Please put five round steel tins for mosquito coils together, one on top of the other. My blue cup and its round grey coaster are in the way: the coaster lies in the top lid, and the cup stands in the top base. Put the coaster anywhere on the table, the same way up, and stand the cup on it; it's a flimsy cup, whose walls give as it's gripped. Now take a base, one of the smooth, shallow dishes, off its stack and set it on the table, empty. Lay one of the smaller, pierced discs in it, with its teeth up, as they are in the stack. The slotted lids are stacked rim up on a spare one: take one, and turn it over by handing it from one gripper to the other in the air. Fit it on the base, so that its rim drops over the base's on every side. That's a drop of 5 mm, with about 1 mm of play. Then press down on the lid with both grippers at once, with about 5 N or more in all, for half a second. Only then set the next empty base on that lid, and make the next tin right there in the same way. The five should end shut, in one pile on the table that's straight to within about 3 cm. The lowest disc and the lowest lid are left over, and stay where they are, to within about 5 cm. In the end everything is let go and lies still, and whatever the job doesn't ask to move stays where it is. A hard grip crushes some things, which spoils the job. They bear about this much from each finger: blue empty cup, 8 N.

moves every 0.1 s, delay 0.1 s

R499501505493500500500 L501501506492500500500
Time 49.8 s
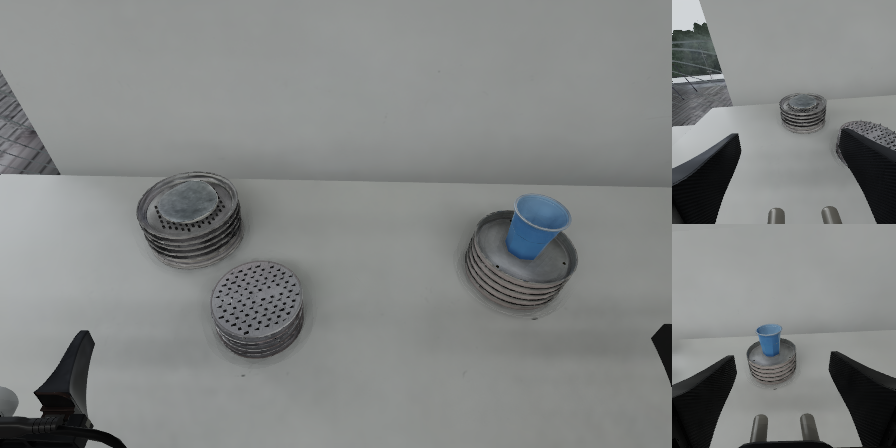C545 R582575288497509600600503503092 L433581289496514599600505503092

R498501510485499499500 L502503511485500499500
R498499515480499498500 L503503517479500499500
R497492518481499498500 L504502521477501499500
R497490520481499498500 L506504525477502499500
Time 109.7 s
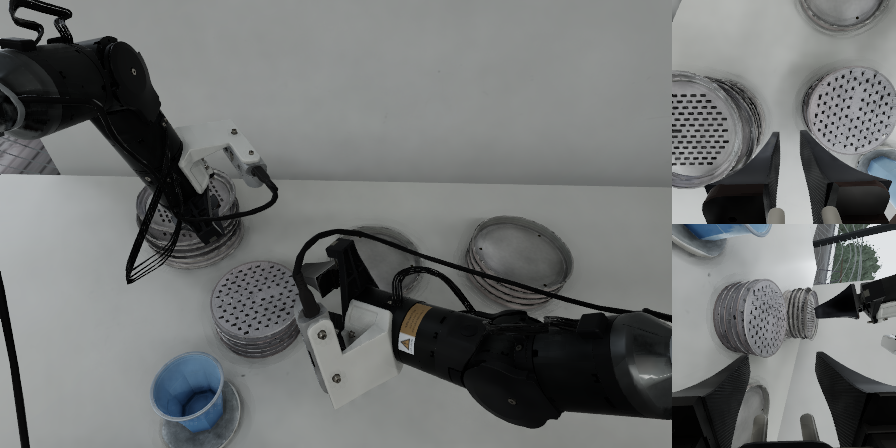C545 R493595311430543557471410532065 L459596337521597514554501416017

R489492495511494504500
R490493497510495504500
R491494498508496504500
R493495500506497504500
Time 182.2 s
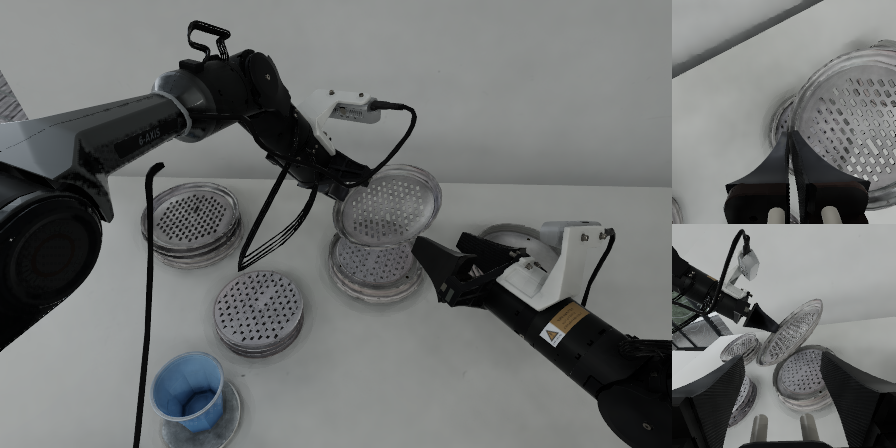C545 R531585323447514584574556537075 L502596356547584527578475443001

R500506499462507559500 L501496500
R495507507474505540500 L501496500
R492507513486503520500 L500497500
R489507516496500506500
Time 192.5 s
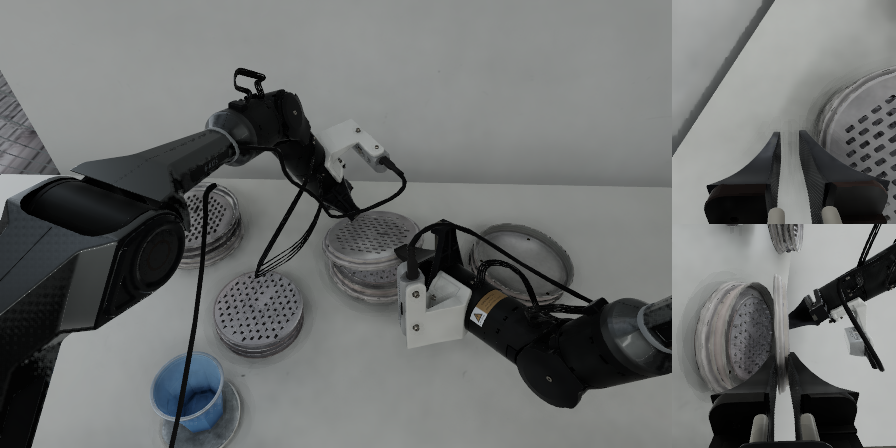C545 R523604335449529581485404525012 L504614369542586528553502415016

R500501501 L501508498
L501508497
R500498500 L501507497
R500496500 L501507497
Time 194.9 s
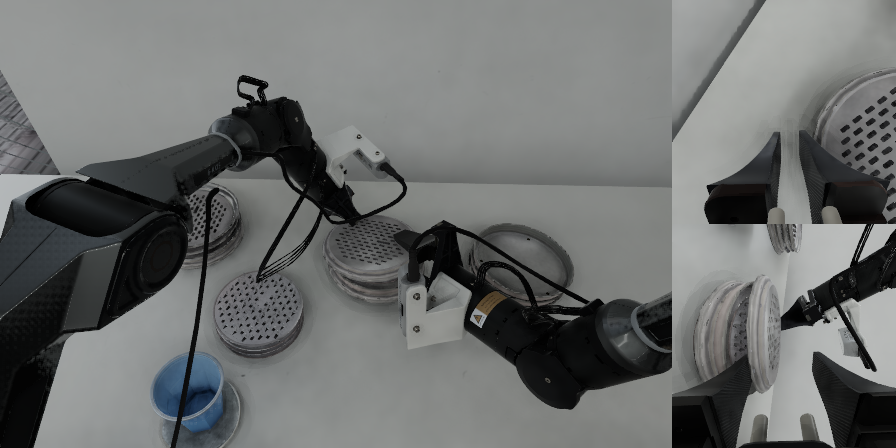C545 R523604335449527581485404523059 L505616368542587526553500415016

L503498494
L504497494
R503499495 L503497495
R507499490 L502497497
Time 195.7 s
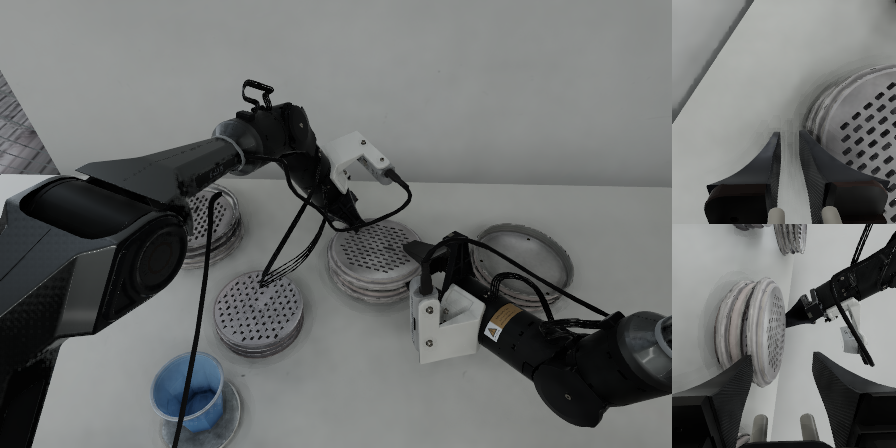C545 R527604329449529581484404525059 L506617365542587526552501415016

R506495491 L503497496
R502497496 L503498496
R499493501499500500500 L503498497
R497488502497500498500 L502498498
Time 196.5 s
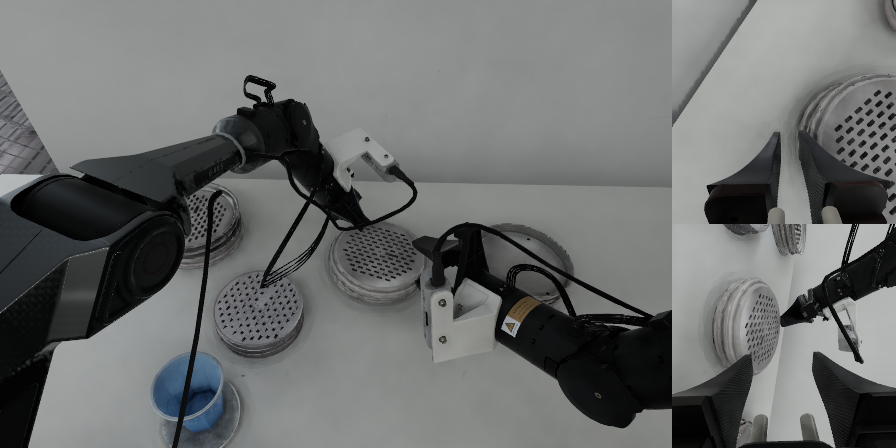C545 R528600328451537579480407531059 L507612365543586527553500415016

R497504501497500498500 L502486491
R497503501 L503494489
R497501501 L504499487
R497501501 L503500490
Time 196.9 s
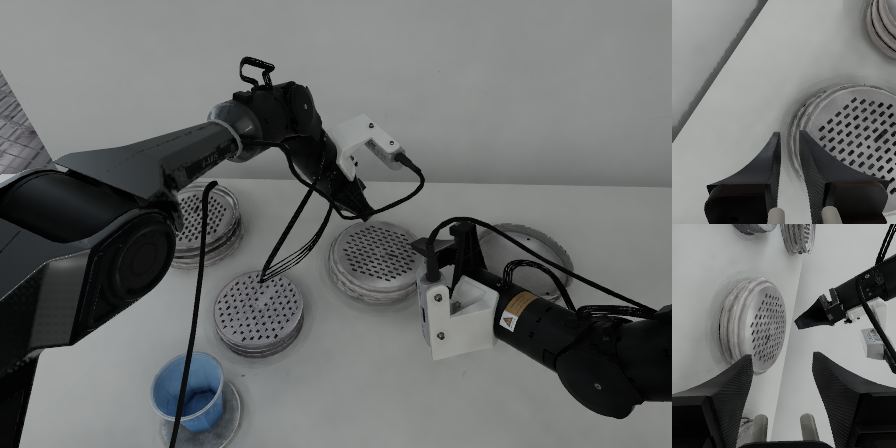C545 R528600328451539578479408533059 L509608361543586526552500415016

R497501501 L502499493
R498502501 L502498494
R500502501 L502498494
R501503501 L501498496
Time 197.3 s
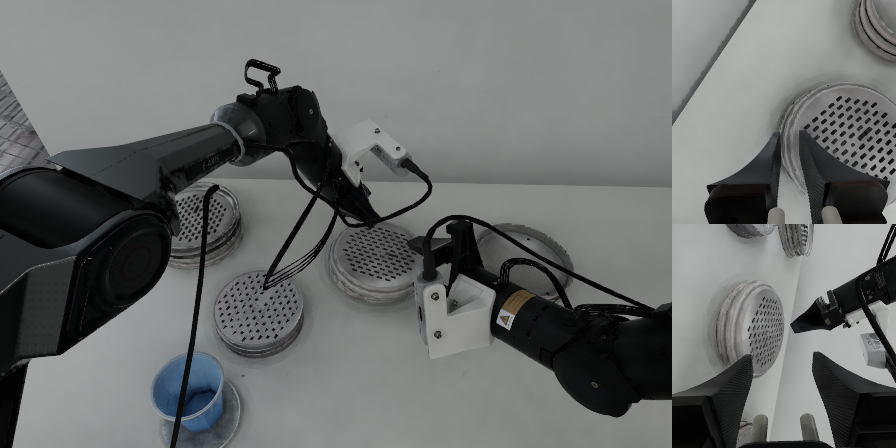C545 R527600328451539578479408533059 L510607358543587526552500415016

R501503500
hold
L498501502
L498501502
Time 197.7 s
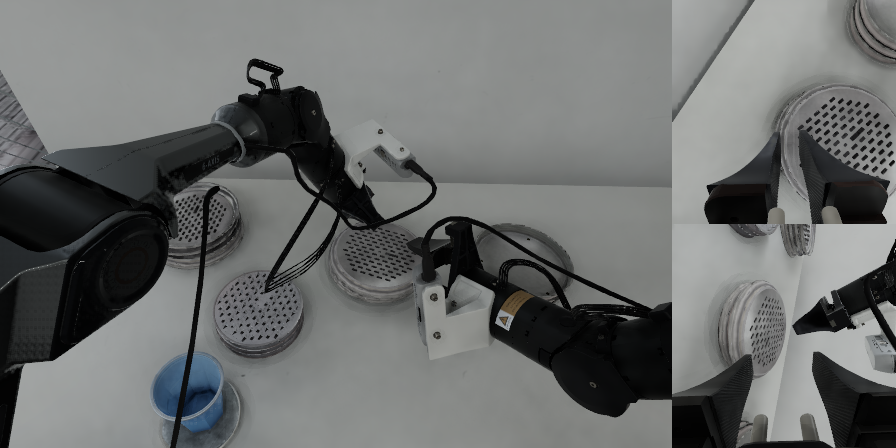C545 R527600328451539578478408533059 L510607358543586526552500415016

L498501501
hold
hold
hold
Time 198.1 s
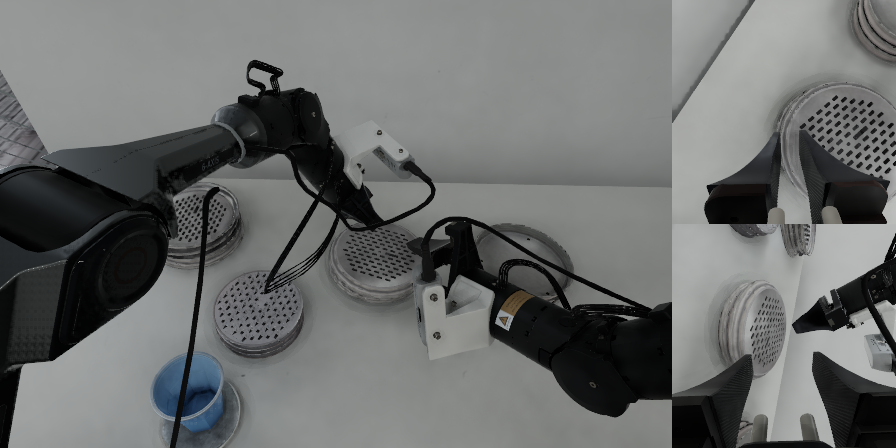C545 R527600328451540578478408533059 L510608358542587527553501415016

hold
R496506506500500501466 L502503499
R493512511500500501466 L504507497
R490514515500500501479 L505510495
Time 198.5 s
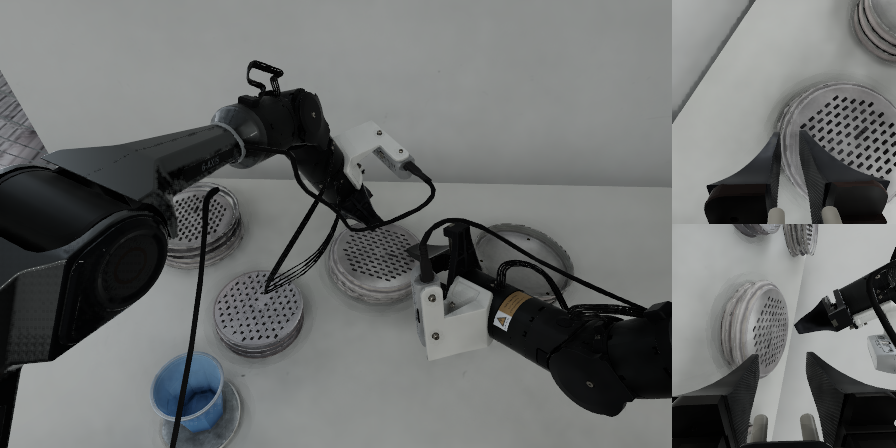C545 R526604329451541577477409535028 L510609358542587527553501415016

R490510515 L506510495
R491506513 L505508496
R495505507 L502508497499500500500
R498504503501500501500 L500510497498500500500
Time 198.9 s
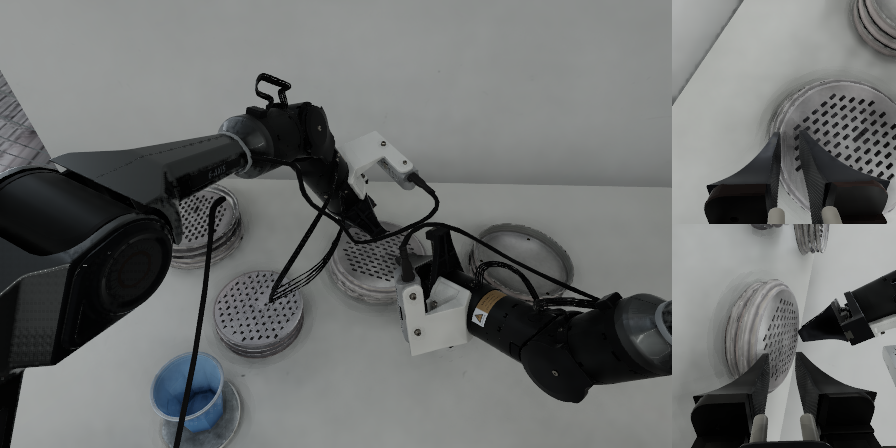C545 R524608333451542577477409535026 L511611356541587527553502415016

R500504500500500501500 L499510496497500501500
R500503500 L500508497
R501505498498500499500 L499510497
R502508497497500498500 L498512495497501502500
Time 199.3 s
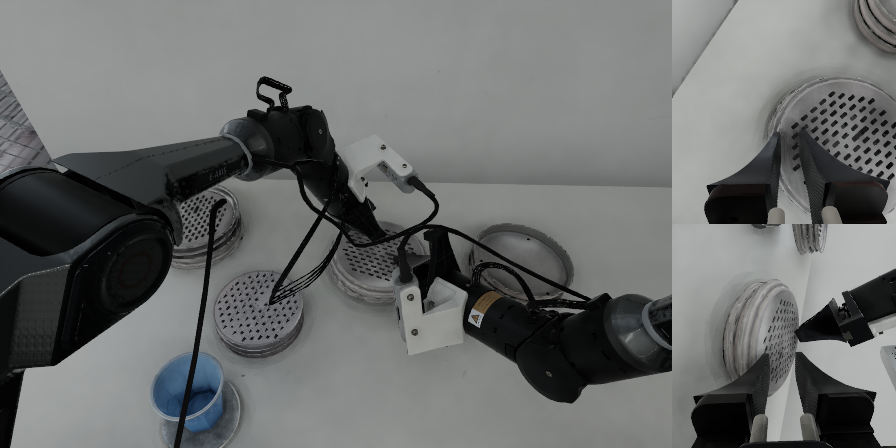C545 R524608333451540577478409534026 L511612356541587527553501415016

R503510496496500498500 L497514494496501502500
R503511496495500498500 L498514494496501502500
R503511496495500498500 L498513494496501502500
R503511496495500498500 L498513495496501502500
R503511496495501498500 L498513495496501502500
R503511496496501498500 L498513495496501502500
R503510496496501498500 L498513495496501502500
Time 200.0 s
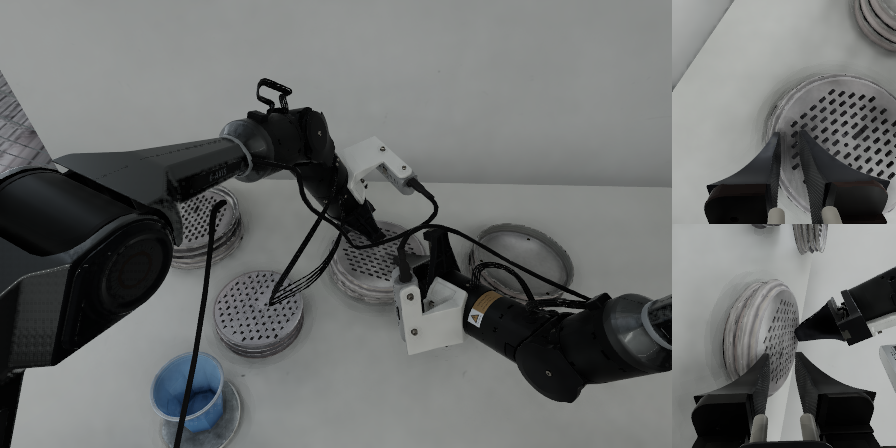C545 R524609333451541577478409534025 L511612356541587526553501415016

R503509496496500498500 L498513494496501502500
R503509496496500498500 L498512495496501502500
R502509496497500498500 L498511495497501502500
R503508497497500498500 L498510495497501502500
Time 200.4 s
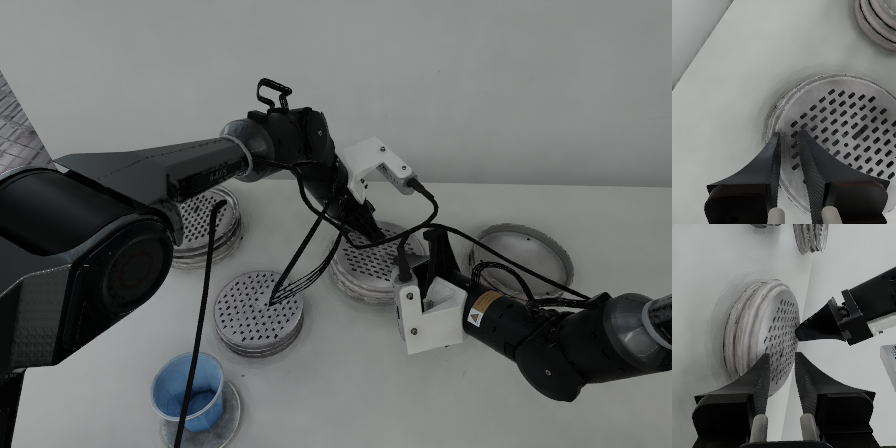C545 R524609333451541577478409535025 L511612356541588526553501415016

R503508497497500498500 L498510495497501501500
R502507497 L498509496497501501500
R502507497 L498509496
R503507497 L498508496
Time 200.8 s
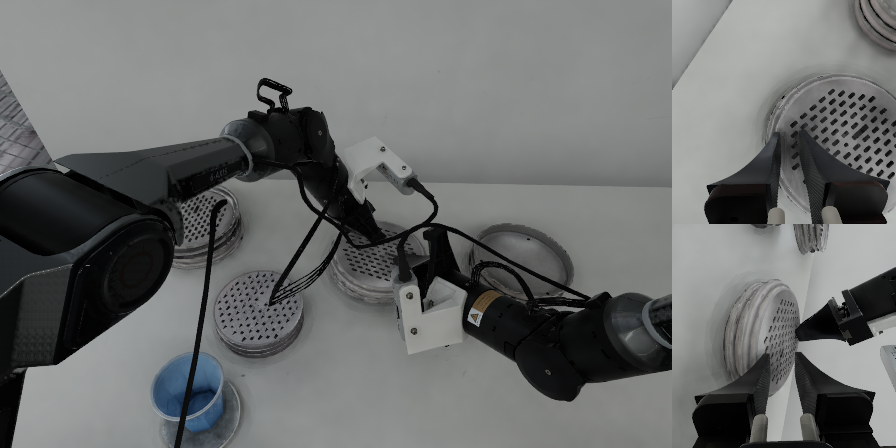C545 R524609333451542577478409535025 L511612356541588526553501415016

R502507497 L498507496
R502507497 L499507497
R502507497 L499507497
R502507496 L499507497
R502507497 L499506498
R502507497 L499507497
R502507497 L499507497
R502507496 L499506498
R502507497 L499507497
R502507497 L499507497
R502507497 L499506497
R500487499501500501500 L501487501501499499500
R498467502504500502500 L504467505503498497500
R500463499501502506500 L498455506506500498500
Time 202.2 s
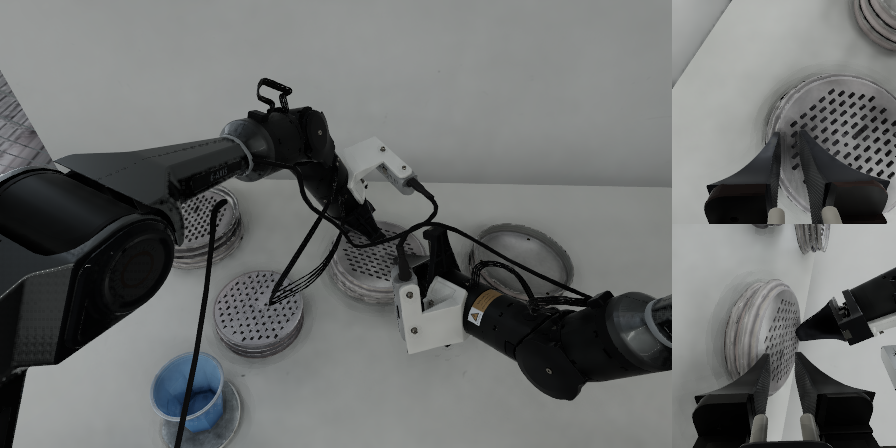C545 R525609332452545576476411538025 L511612355540588524552499415016

R501459497500503510500 L493445507509502499500
R500458499501504512500 L492439512513502498500
R503456498499506515500 L490444511513501498500
R506454497497508517500 L486454509511500499500
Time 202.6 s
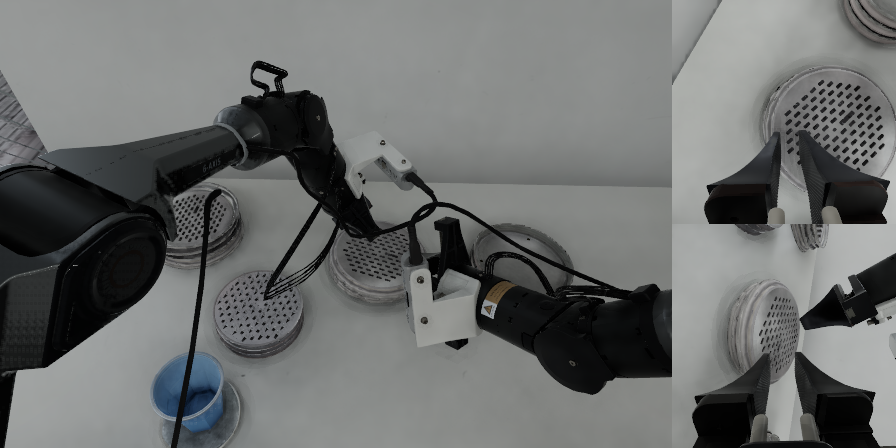C545 R527603329454549574483413547025 L508606353538590523549501413016

R512460500494511517500 L484465506508499500500
R517468505493514516500 L482472503506499500500
R521477510492515514500 L482473502506499500500
R522481514493515513500 L482473502506499500500
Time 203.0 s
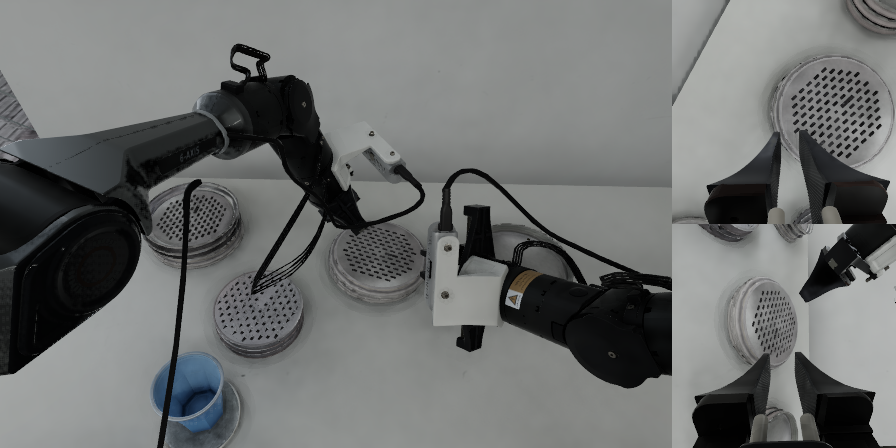C545 R533600327459556572501421562025 L502605352535591522549502413016

R522481517493517513500 L482473502506499501500
R521480517494517513500 L482474502506499501500
R521480517495516512500 L482475502506499501500
R522481518495517512500 L482476502505499501500
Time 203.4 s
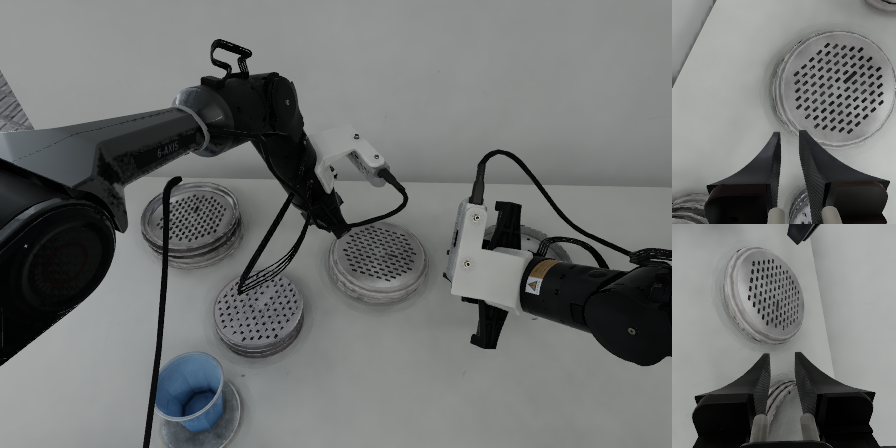C545 R542601328469566569524435572025 L496605349531593519549502413016

R522482518495518512500 L482477502505499501500
R521482518495517511500 L482478501505499501500
R521482518495517511500 L482479501505499501500
R522483518495518511500 L482479501505499501500
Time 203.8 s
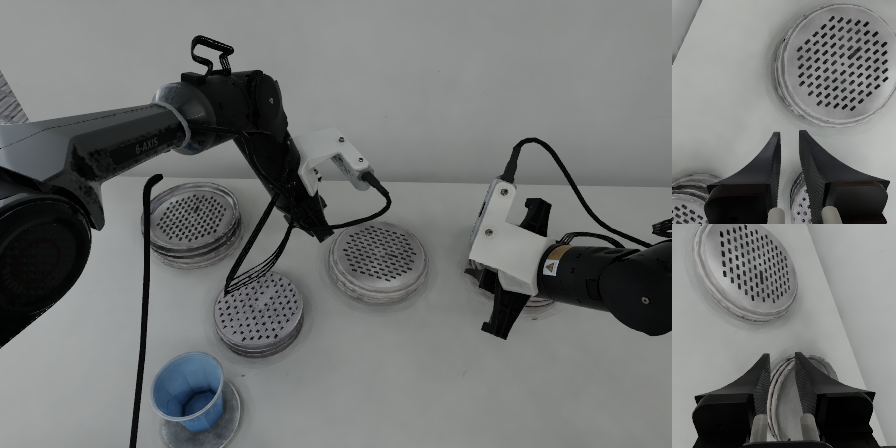C545 R549602330477573565541447574025 L490605347528595517550501413016

R522484517496519511500 L481480501505499501500
R522485517496519510500 L481480501504499501500
R522487517495519509500 L481481501504499501500
R523488517495519508500 L481482500504499501500
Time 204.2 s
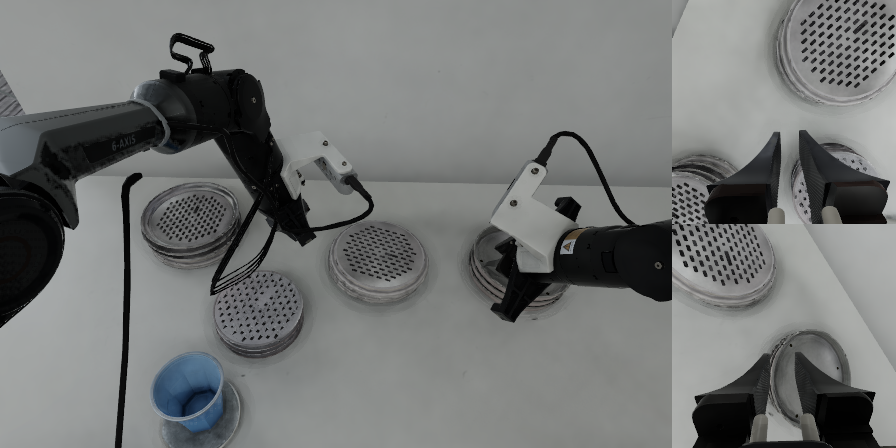C545 R557602332484579559562461568025 L484605345525596515550501414016

R523490517495518508500 L481483500504499501500
R523491516495518508500 L481483499504499502500
R523491516495519507500 L481484500503499502500
R523491516495520507500 L481484499503499502500
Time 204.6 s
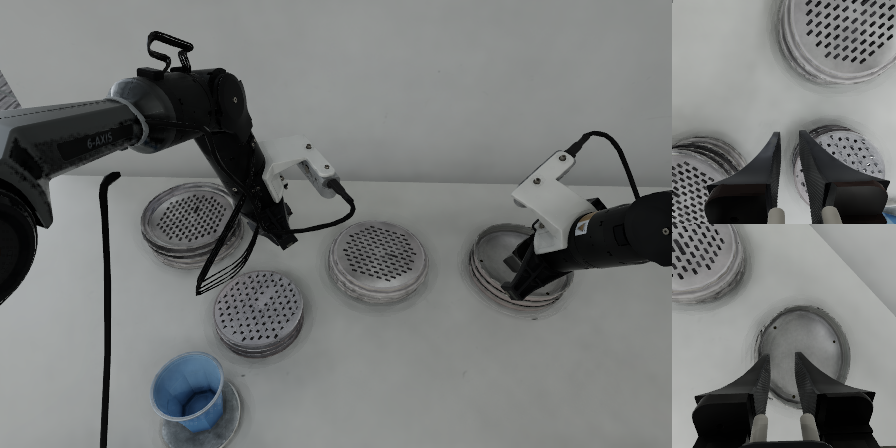C545 R565603333490585552578474557025 L478605343521597513551500414016

R524492516495520507500 L480485499503499502500
R525492515495519506500 L480486499503499502500
R525493515495519506500 L480486499503499502500
R524493514495519506500 L480487498503499502500
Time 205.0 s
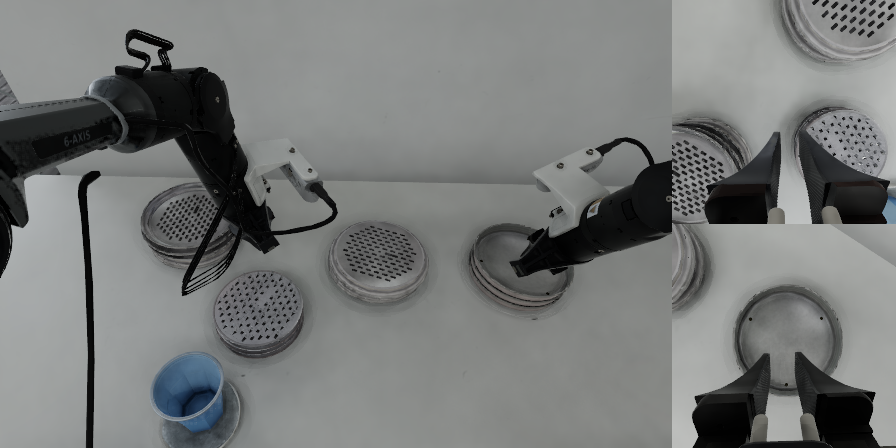C545 R573604335496591541592487537025 L472605340518598510552499415016

R524493514495520506500 L480487498502499502500
R524493513495520506500 L480488498502499502500
R517491511498513504500 L486487501503499501500
R516491510499512503500 L487488501503499501500
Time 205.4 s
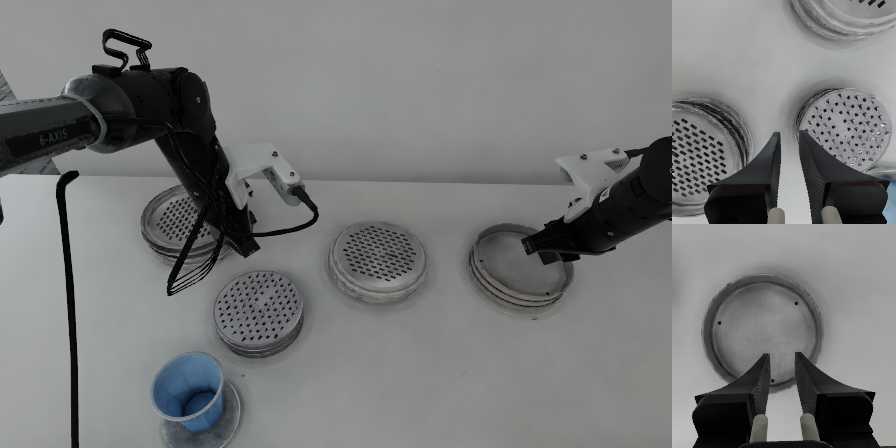C545 R579605337499594533598494520025 L467605338516598508553498415016

R515491510499511503500 L488488501503499501500
R515491510498512503500 L487488500503499502500
R511491509500508502500 L490488502503500501500
R509490508501507501500 L491488502503500501500
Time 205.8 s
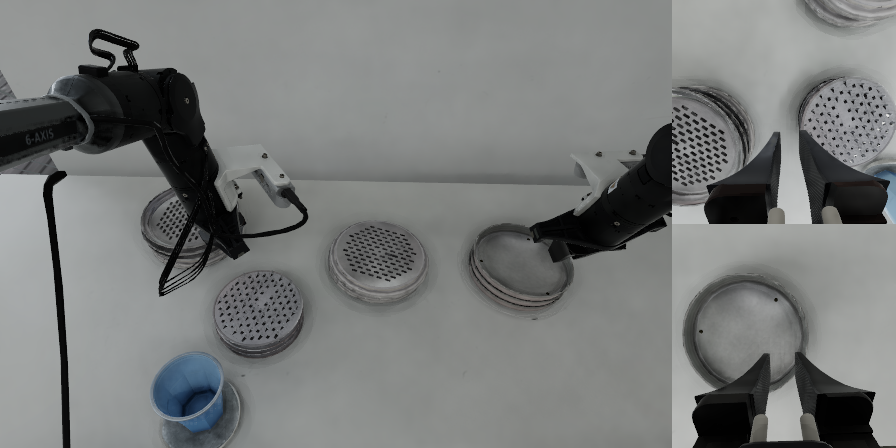C545 R583606338500596528600497509025 L464605337514599508554499416016

R509490508501507501500 L491488502503500501500
R511490509501507501500 L491489502503499501500
R512490509501508501500 L491489502503499501500
R512491508501507501500 L491489501503499501500
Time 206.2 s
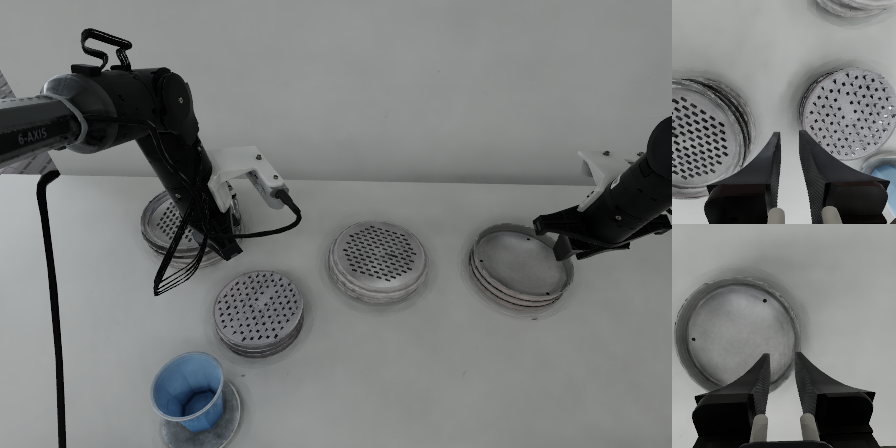C545 R585607338501597524600499500025 L462605337513599506555498416016

R509490507501506501500 L492489502503500501500
R507489506502503500500 L494488503504500500500
R504489506503501500500 L496488504504500500500
R503488506504500500500 L497488504504500500500
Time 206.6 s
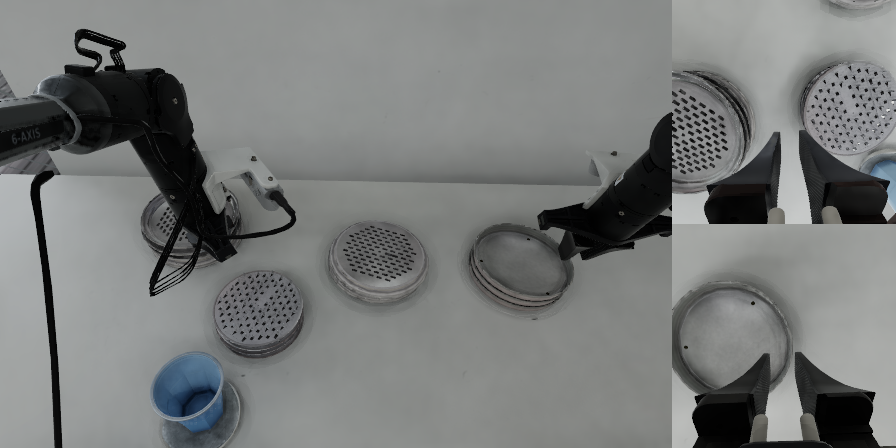C545 R587607339501598522600500495025 L460605336513599506555498416016

R503488506504499499500 L498488504504500500500
R503488506504499499500 L498489504504500500500
R502490505504499499500 L498490504504500500500
R502492503 L498494504
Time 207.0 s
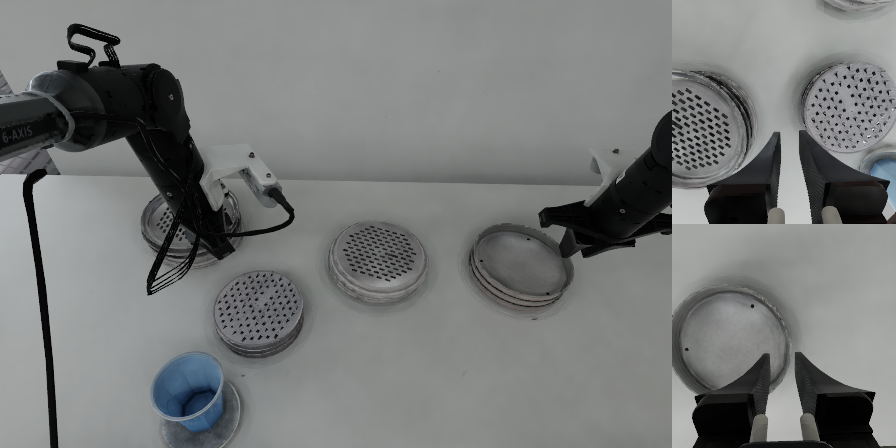C545 R587606340501597523600500495025 L460603336513599508555500416016

R501494503 L499497503
R501496502
R500498502
hold
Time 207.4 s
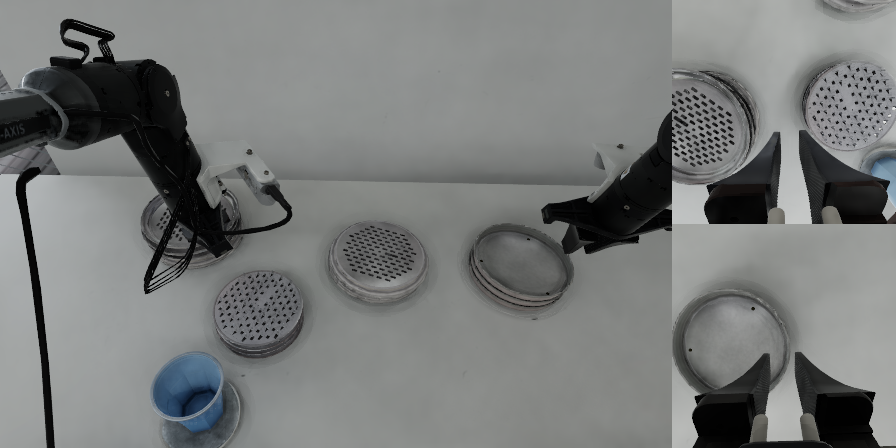C545 R588604340501597525600500495025 L460603336513599509555500416016

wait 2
R501508503
R503515504
R503520504500501500500
R503523501
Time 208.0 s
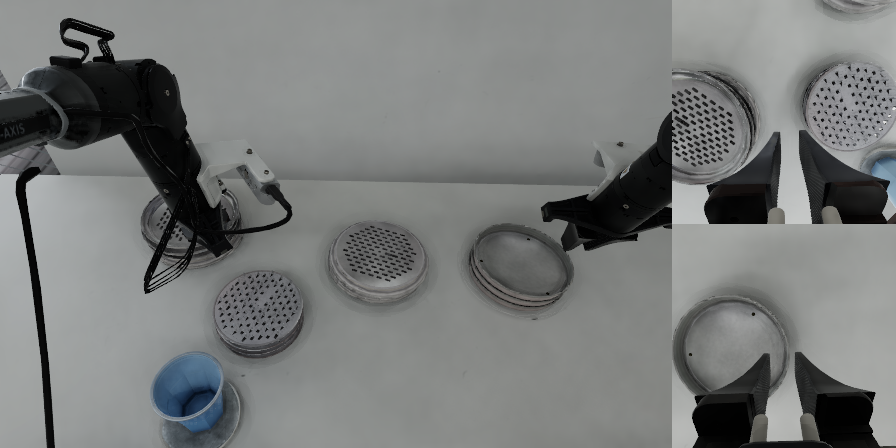C545 R588606342501596527600500495025 L460602337513599509555500416016

R502519499
R501516498
R501515497
R500516497
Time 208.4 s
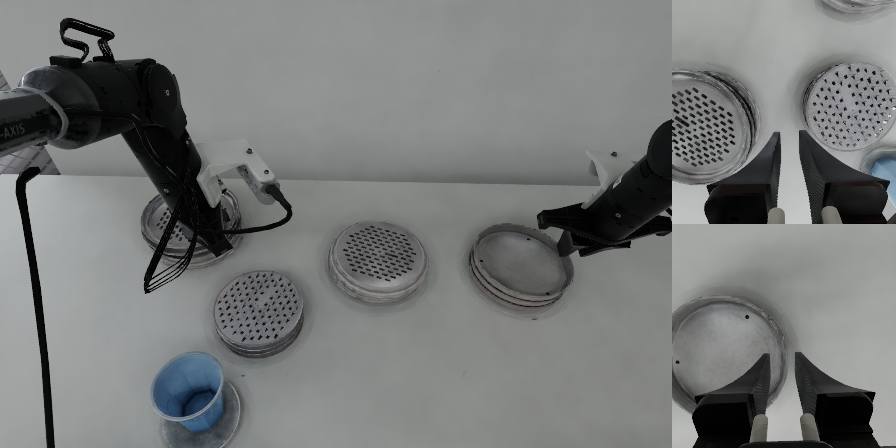C545 R589610342501596527600500495025 L460602337513599509555500416016

R500517497
R500516497
R500514497
R500511497
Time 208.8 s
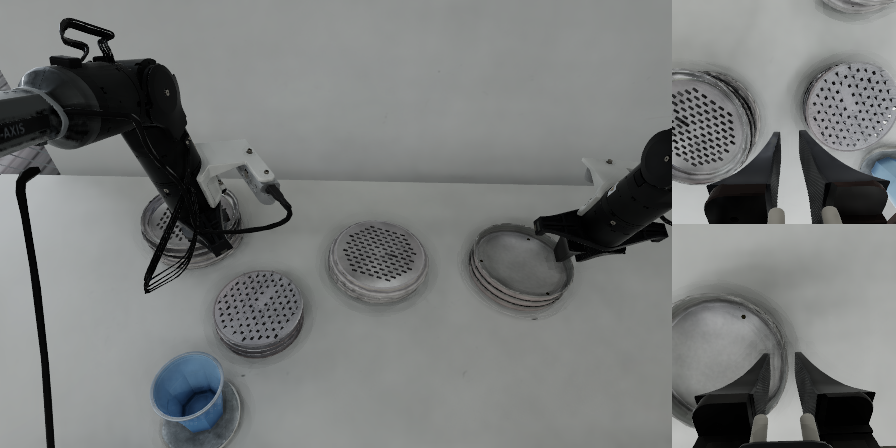C545 R589613342501596527600500495025 L460602337513599509555500416016

R500508497
R500507496
R500507496
R500507496
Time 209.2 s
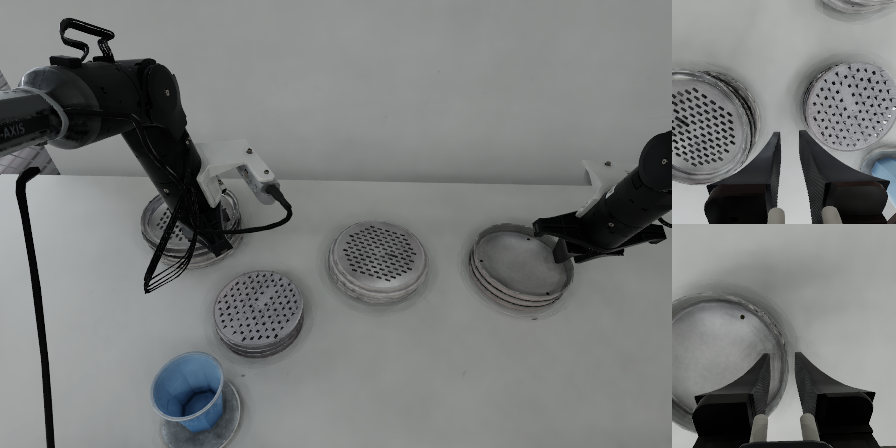C545 R589613342501596526600500495025 L460602337513599509555500416016

R500506497
R500504498
hold
hold
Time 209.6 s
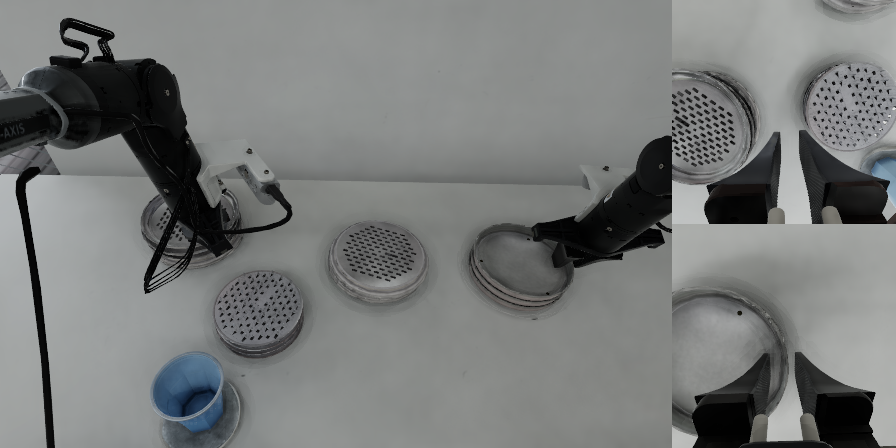C545 R589615341501597525600500495025 L460602337513599509555500416016

hold
hold
R500500500500500500475
R500500500500500500475
R500500500500500500488
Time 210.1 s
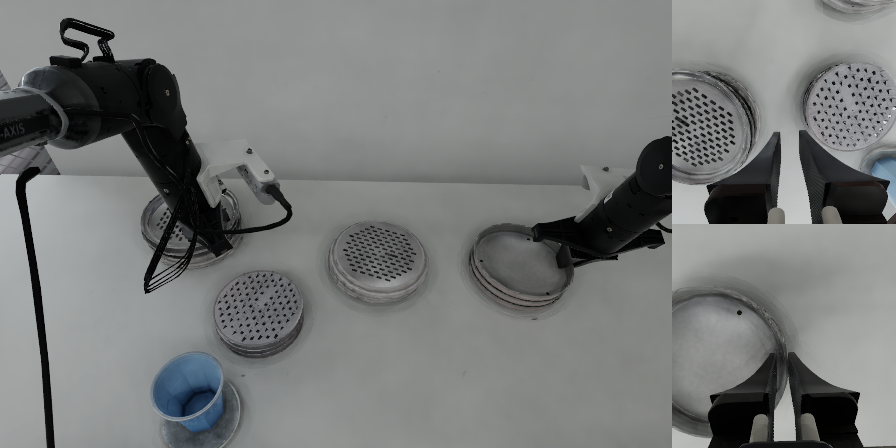C545 R589615341501597525600500495002 L460602337513599509555500416016

hold
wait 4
R500492500
R500486500
R486481502499497500499
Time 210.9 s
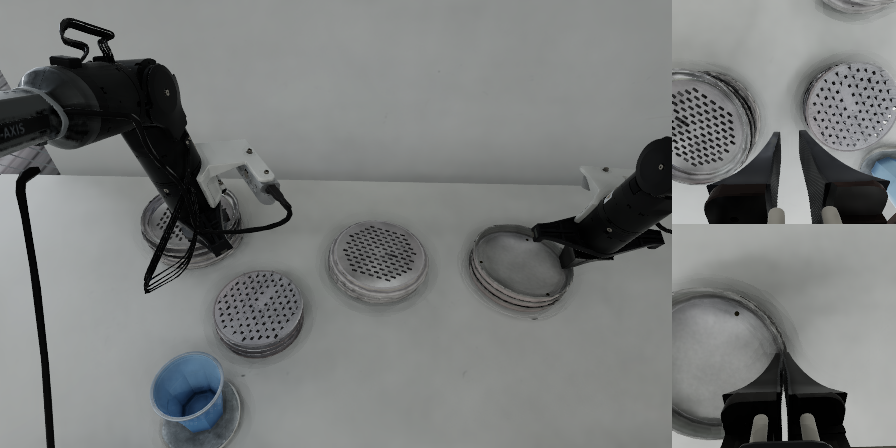C545 R589615341501597525600500495002 L460602337513599509555500416016

R473477506499494500499
R462475508500492500499
R456481508500489500499
R455487507499489500499
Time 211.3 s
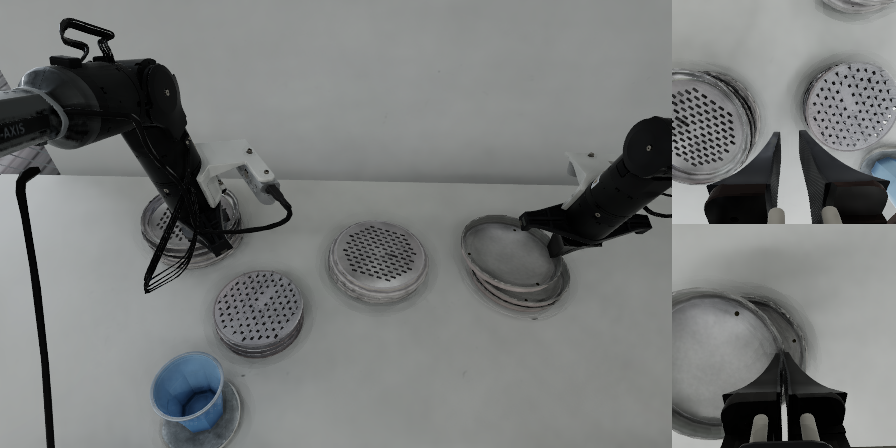C545 R579609344499597525600500502002 L460602337513599509555500416016

R455491507498488500499
R465494505498491499499
R465495505499491499499
R461494506499490500498
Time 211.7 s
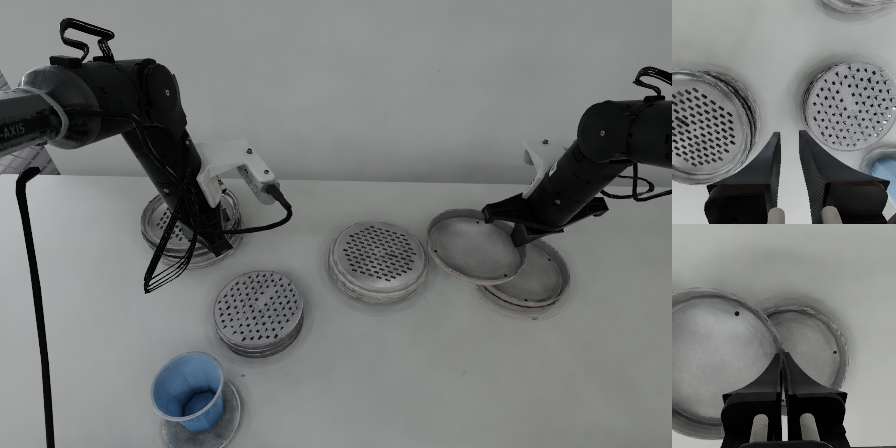C545 R567608346496597523599500514002 L460602337513599509555500416016

R457493507499489500498
R466493505499491500498
R465493504500491500498
R461492505500491500498
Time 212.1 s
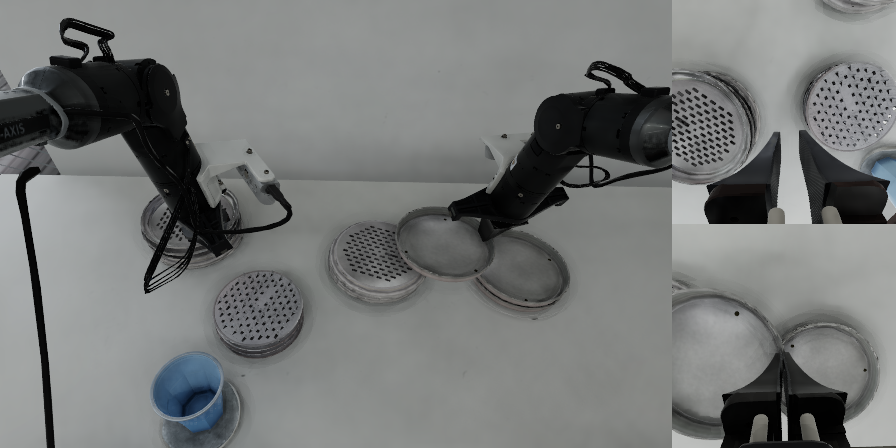C545 R554608349494597522597500524002 L460602337513599509555500416016

R458491507501490500498
R464491504501491500498
R469491503501493500498
R473490503501494500498
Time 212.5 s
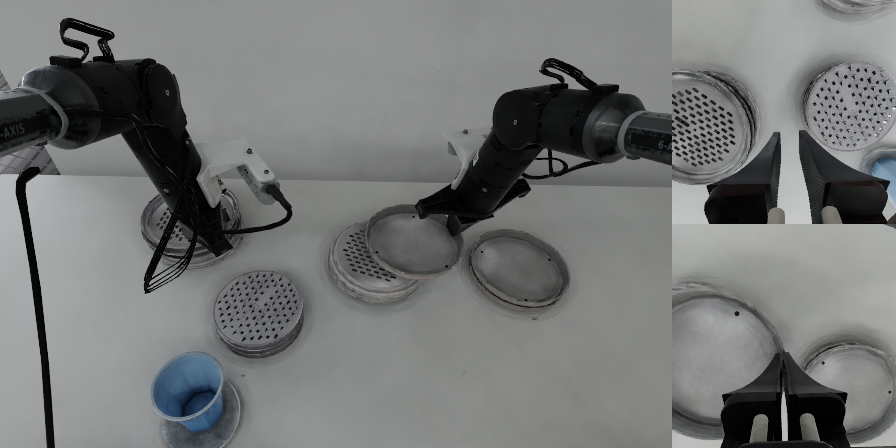C545 R544608351492597522595500532002 L460602337513599509555500416016

R475490503501494500498
R478489502501495501498
R482489501501496501498
R485489500501496500498
